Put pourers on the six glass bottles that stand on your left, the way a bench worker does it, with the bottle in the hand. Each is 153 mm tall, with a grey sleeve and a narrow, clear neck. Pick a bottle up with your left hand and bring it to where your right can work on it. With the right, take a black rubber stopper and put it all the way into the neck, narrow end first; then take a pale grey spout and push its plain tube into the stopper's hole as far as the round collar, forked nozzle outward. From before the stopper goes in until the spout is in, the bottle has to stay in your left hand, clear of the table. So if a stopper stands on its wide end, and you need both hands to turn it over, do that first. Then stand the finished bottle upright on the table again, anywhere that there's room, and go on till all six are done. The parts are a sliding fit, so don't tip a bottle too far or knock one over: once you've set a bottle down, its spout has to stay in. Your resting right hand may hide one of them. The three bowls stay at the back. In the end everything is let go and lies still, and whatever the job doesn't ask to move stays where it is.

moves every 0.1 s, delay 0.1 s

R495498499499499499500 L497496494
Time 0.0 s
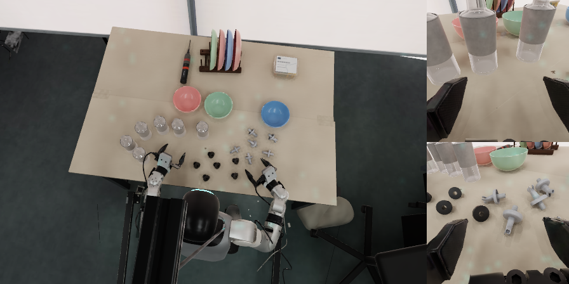C573 R541829326440523577580512559082e551812248 L459828344546526585588502452082e436817257

R490496499499497498500 L493493488
R480495498498494496500 L487486478
R475495497497493494500 L483481473
R475496496497493494500 L484480474
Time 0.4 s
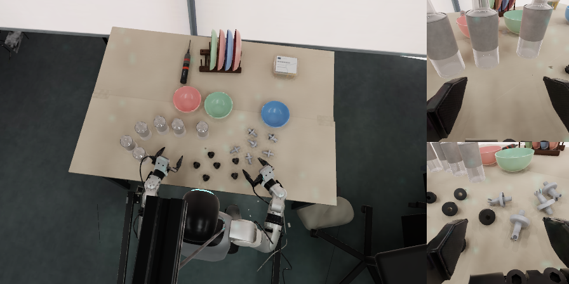C573 R537827326438525574578510562082e551812248 L455826339545528585588502453082e435816252

R475498496497493494489 L482480475
R474500496497493494489 L478482474502500499500
R472500496497493494494 L475482473503500499500
R472501496497493494482 L471484476505500498495
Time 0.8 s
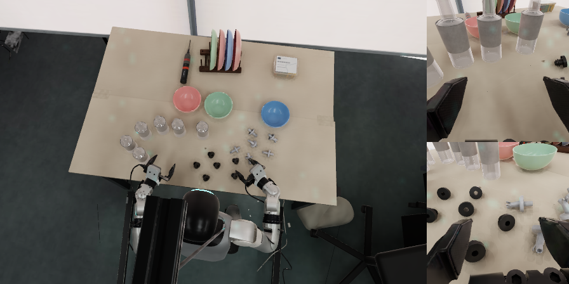C573 R528826325434532568573507568072e552812248 L448821329545527585588501453082e433810243

R473501497497493493482 L467488479506500498495
R474502497497493493491 L463492480505499498500
R475503498497492493489 L459494484506498497494
R476504499496492493490 L456494489507497496495
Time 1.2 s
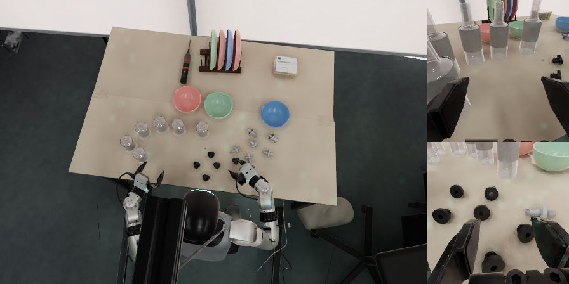C573 R518825324431538561567504574052e553812251 L437817322546520586588502452077e433807237

R479505500496493493495 L457495492507497495500
R481507499496493494500 L463497499506497496500
R485508499497494495500 L469499505506497497500
R488508500498495495500 L474501508505497497500
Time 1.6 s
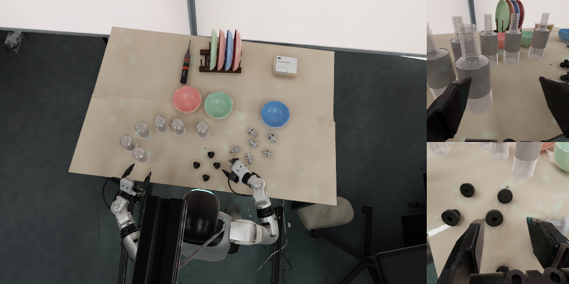C573 R511826324428545553560502580045e553811256 L425816321545510589589501454073e432807239

R491508500498497496500 L478502506503498498500
R493506500498498496500 L482501504502498498500
R495504500498499498500 L487500501
R496503501499499498500 L490500501
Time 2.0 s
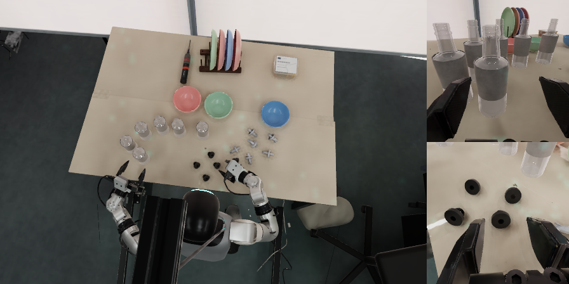C573 R507828324428550549556501583045e553811259 L420817324545505589589500455073e430810245

R496503501 L491500503501499500500
R496503501500498498500 L491500505
R496503501 L490501505501498499500
R496503502499498498500 L491502505
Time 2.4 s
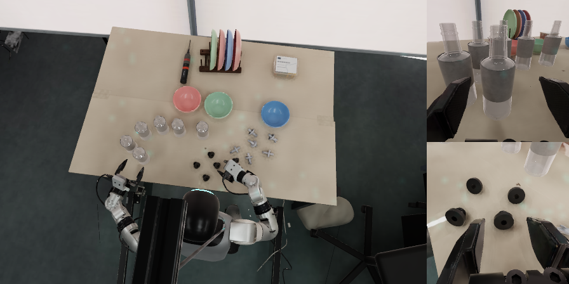C573 R506829324428551547555501583045e553811260 L418817325544503590590500456073e429810247

R497503501 L492501503
R499502501 L495501500
L496500499
L497500499
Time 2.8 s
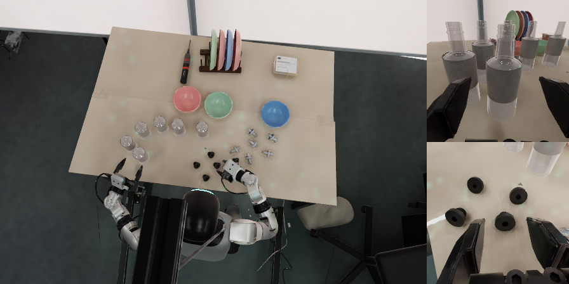C573 R505830324428552546554501584045e553811261 L417817327543502590590499457073e429811249

L497500499
L497500499
L497500499
L498500499
L498500499
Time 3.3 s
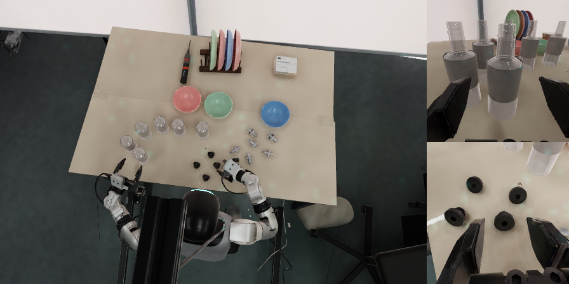C573 R505830324428552546554501584045e553811261 L416817327543502590590500457073e428810249

hold
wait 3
R499503501500500499500 L501500502501500500500
R498505501499500497500 L503500504
R496510502497500495500 L506500510501500500494
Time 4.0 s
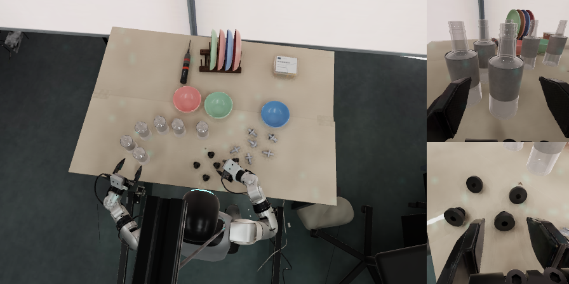C573 R505830324428553545554501584045e552811262 L416817326543502590590500457073e428811249

R495514503495500493500 L511502516500501500494
R495516503495500494500 L513502520500501500494
R497515502496501495500 L513501520
R498512501498501496500 L512501518
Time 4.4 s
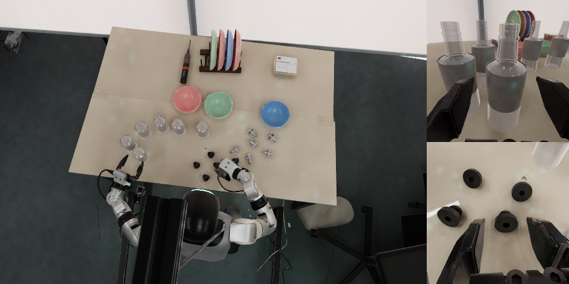C573 R503834326432560542553501585045e551812265 L418818332543502590590500457066e429812252

R499508501 L509501512
R499506502 L508501510
R499504502 L507500510
R498503502 L507499510
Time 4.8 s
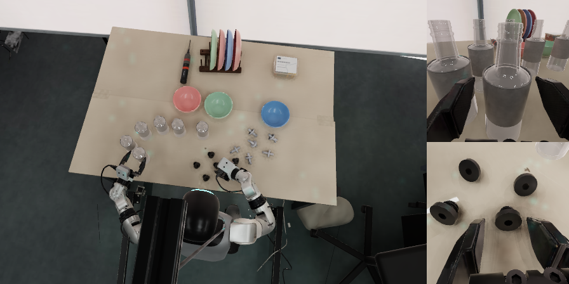C573 R502838326434562542554501584045e550812266 L420818336543502590590500457065e429813254

R499503502 L507500509
R499504502 L507500509
R499504502 L507500509
R498504501 L506500508
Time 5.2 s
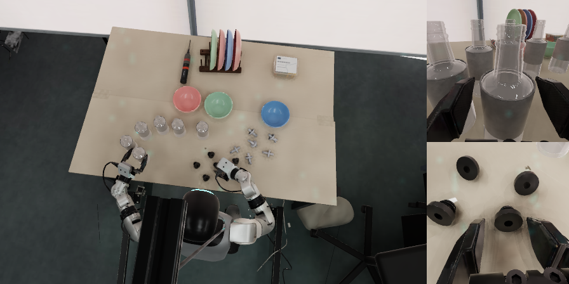C573 R502839326434562542554501584045e550812266 L422818338543502590590500457065e429813256

R499502501500500500472 L505500505500501500477
R499500501500500500472 L503500503500501500477
R500500500500500500485 L503500502500501500488
R500500500500500500490 L503500502500501500490
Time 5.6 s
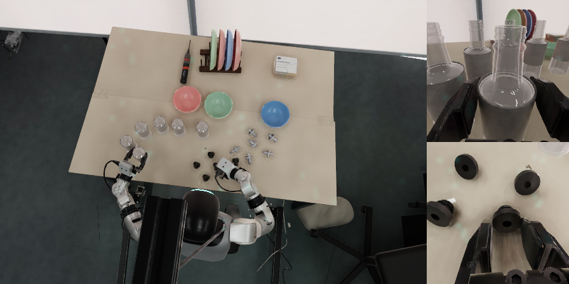C573 R502840327434562542554501584028e549812266 L423818340543502590590500457053e429813257

R500500500500500500490 L503500502500500500490
R499500500500500500490 L503500502500500500490
L502500502
L502500501
hold
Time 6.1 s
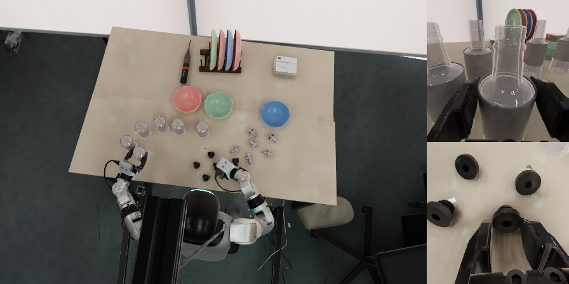C573 R502840326434562542554501584028e549812266 L423818340543502590590500457053e429813257

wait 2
R500495500 L501496500
R500490500 L502492500
R500480502499499501490 L508486500501501504490
R501473504498498501490 L513480501503500507490
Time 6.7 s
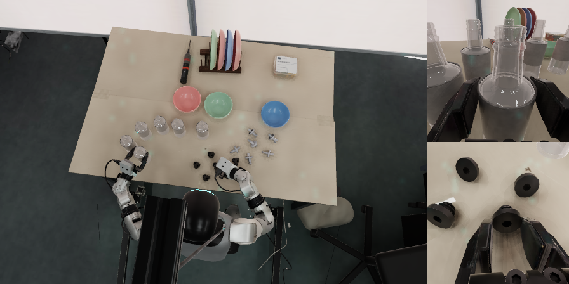C573 R502838327435563542554500584028e549812268 L424818340543504590590500457053e429813257

R501468505495496501490 L523480503505501513490
R501468506493495501490 L531483504506501518490
R502468507491494501490 L537488505506500520490
R503469508489494501490 L539491505506500521490
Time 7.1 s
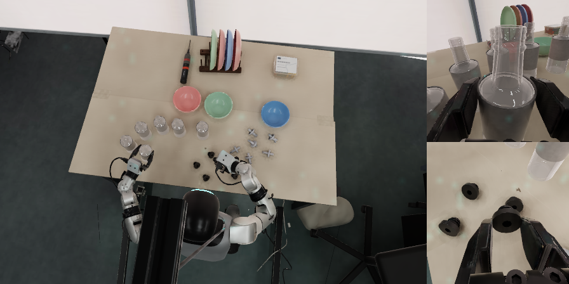C573 R502826330432564536549503587028e551807276 L432813341543508590589515456053e429813254

R504470508489494501490 L541494505506500521490
R503471508489494502490 L541496505506500522490
R502483504491496502490 L529496503504500515490
R502483505492497501490 L529496504504501513490
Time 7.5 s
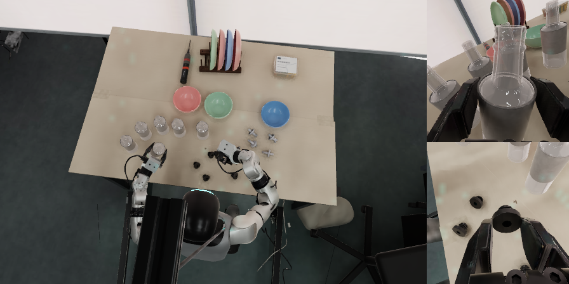C573 R502815334430567524542512590028e552796287 L446812343541514590582538457053e430813254

R502479506492496501490 L533496506505500514490
R503479507493497501490 L532496505505501514490
R502483506493497501490 L534497504505501514490
R501481507494496501490 L536497504504500515490
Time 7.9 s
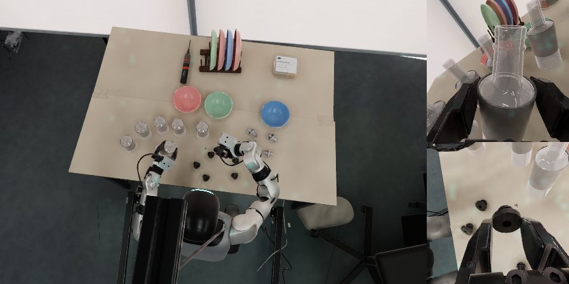C573 R502808336429569515538519591028e551789292 L456811344539518590574552458053e431815258

R501481507495497501490 L535496504505500514490
R501488506495498501490 L534499503505500515490
R499492505496499501490 L533501503504500515490
R497493505 L532500502504500514490
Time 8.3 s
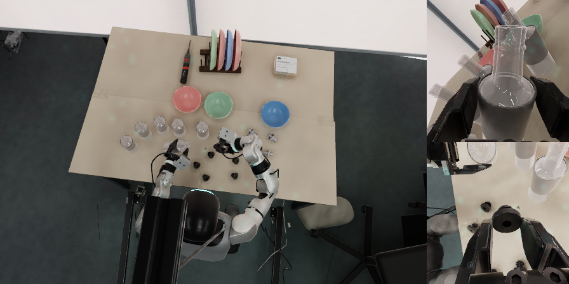C573 R502803338428569508534525591028e549782296 L469811346536521591564565459053e433816264

R496496504 L526500501504500512490
R497497503 L521500501504500510490
R497498503 L517500501504500509490
R498497503 L513500502503499507490
